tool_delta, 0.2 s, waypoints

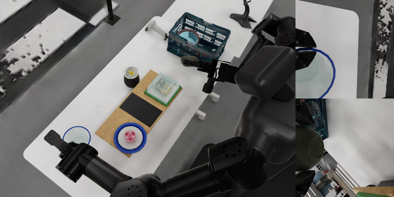R 217 1214 951, -63 47 62, -75 -58 -31, 91. L -371 1206 444, -39 81 43, 62 -12 78, 8. Camera 1332, 0 86 51, 100 0 0

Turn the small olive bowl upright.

R505486507501498416459 L500500500499500500492
